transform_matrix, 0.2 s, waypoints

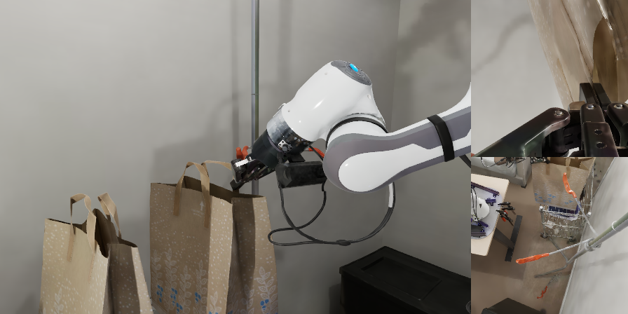R 525 165 413, 75 2 -67, 5 99 10, 3. Camera 59 635 580, 70 -70 -16, -71 -71 0
matrix: -0.664 0.054 0.746 0.525 0.109 0.994 0.025 0.165 -0.740 0.098 -0.666 0.413; gripper: 0.003

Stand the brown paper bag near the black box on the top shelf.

matrix: -0.679 0.005 0.734 0.565 0.066 0.996 0.055 0.182 -0.731 0.086 -0.677 0.404; gripper: 0.000
